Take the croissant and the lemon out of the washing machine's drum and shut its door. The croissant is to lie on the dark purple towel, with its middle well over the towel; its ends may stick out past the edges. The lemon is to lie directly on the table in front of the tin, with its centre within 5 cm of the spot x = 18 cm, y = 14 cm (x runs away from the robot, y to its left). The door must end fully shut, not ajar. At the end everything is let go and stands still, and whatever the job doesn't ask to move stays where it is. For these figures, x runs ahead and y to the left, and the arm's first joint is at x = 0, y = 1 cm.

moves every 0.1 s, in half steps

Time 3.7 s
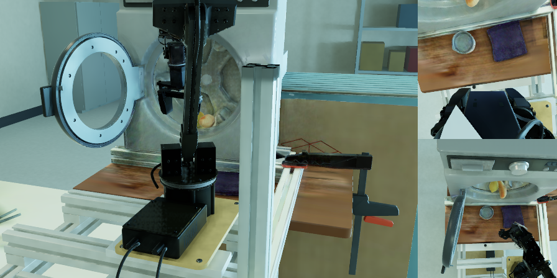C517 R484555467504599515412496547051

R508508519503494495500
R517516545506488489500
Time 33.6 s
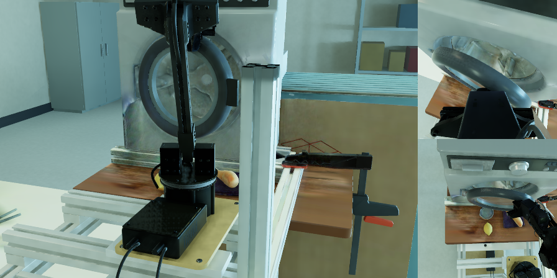C517 R489523491498578563400499498000

R522494530502506502500
R519492521
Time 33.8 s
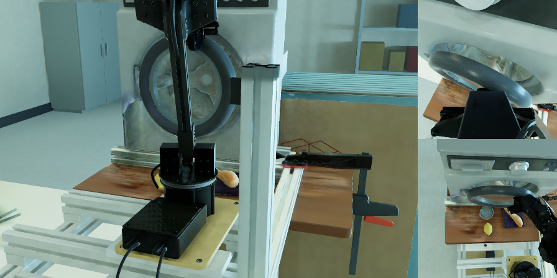C517 R491523493498578563400499499000

R516494517
R515494515
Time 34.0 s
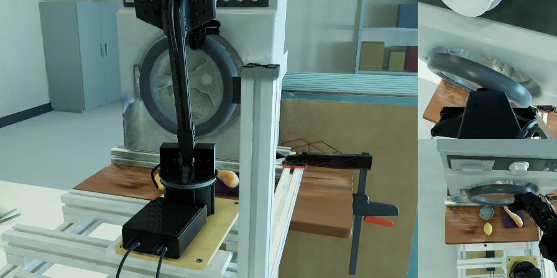C517 R491523495498578563400499499000

R515494515
R513492516
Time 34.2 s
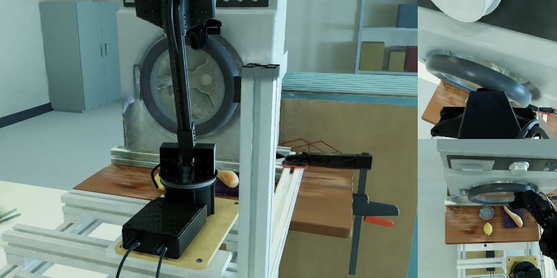C517 R492523496498578563400498499000

R514492518
R515494515
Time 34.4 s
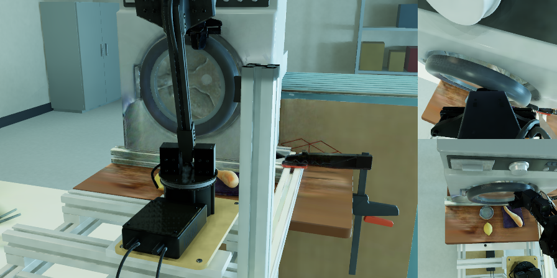C517 R492523496498578562400498498000

R513492514
R511492512
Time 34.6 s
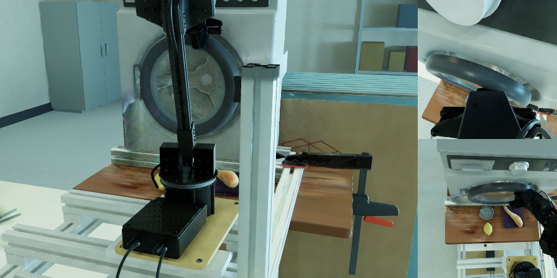C517 R492523496497578562400498498000

R513492512504504499500
R513492512504504499500
R513494512504504501500
R513494512504504501500
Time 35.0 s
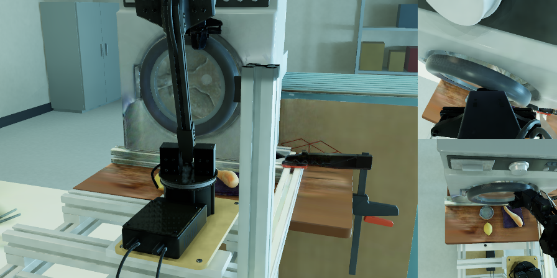C517 R492523496497578562400498498000

R513494512504504499500
R513492512506504499500
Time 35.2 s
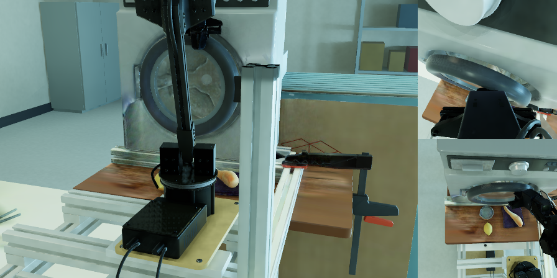C517 R492523496497578562400498498000

R513492512506504499500
R513492512504504499500
R513492512504504499500
R511492512506504501500
R513494512506504499500
R510478498504504499514
R509462482504504499514
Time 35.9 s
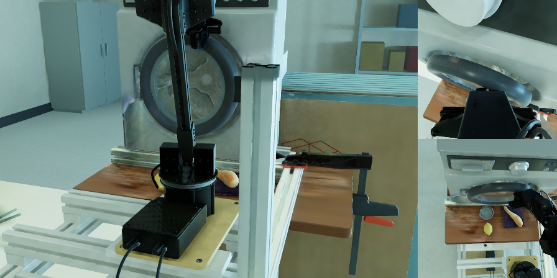C517 R492522496497579562400498498008

R505444462504504501534
R503434444504504499525
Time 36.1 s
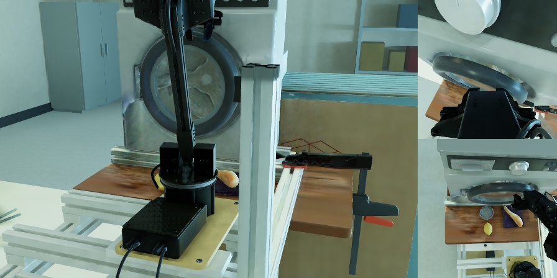C517 R492516492497578563400498498030

R501440445504504499527
R501450455504504499516
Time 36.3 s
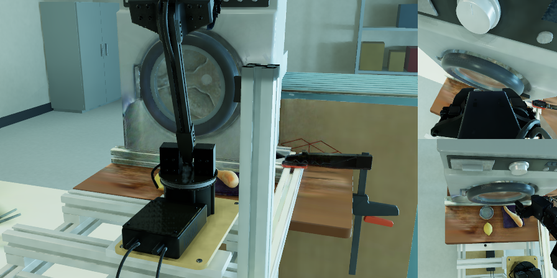C517 R491511487497577564400498497046

R505472474500504500508
R506488491
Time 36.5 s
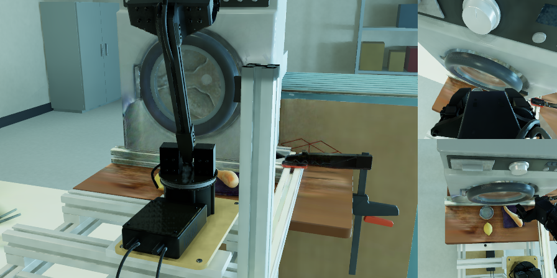C517 R491509486497576565400498497050

R507496496
R507496494
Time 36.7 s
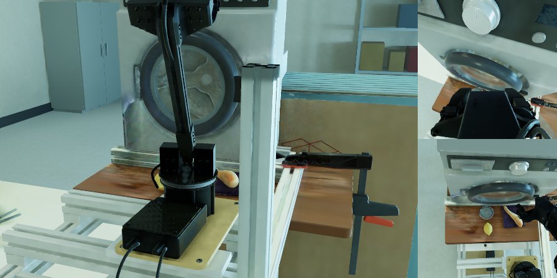C517 R491509486497576565400498497050

R507498496
R507498496
R507498496
R507498496
R507498496
R507498496
R505498495
R507498496
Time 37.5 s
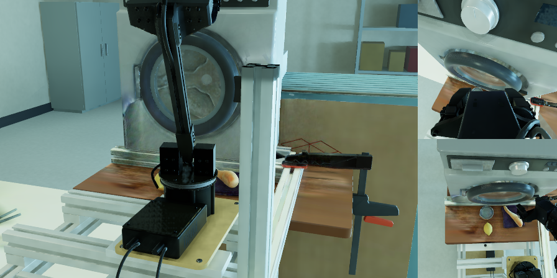C517 R491509486497576564400498498050

R505498497
R504498497
R504498497
R504498497
R504498497
R504498497
R504498497
R504498497
R504498497
R504498497
R504498497
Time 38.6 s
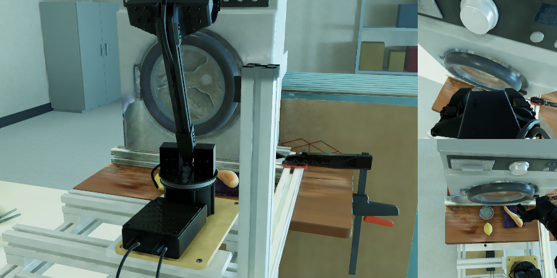C517 R491509485497576564400498498050

R504498497
hold
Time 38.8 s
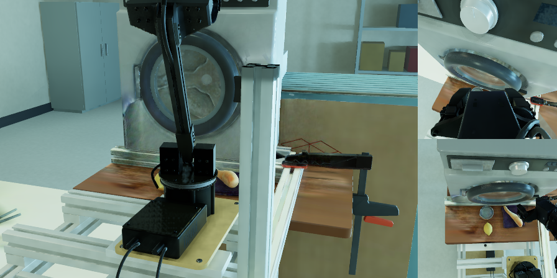C517 R492509485497577564400498498050

hold
hold
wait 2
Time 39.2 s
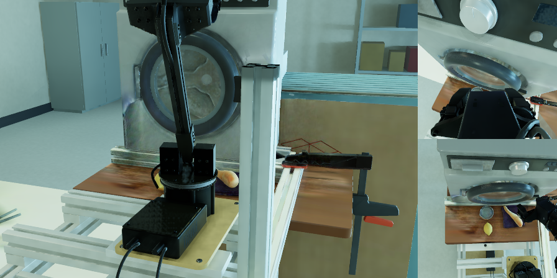C517 R492508485498577564400498499050

hold
hold
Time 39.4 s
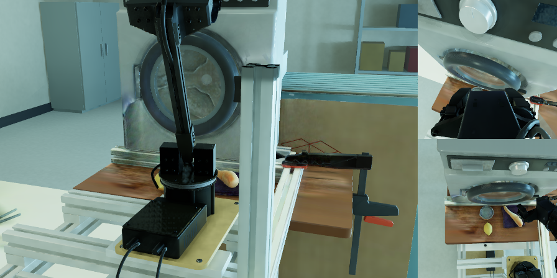C517 R492508485498577564400498499050

hold
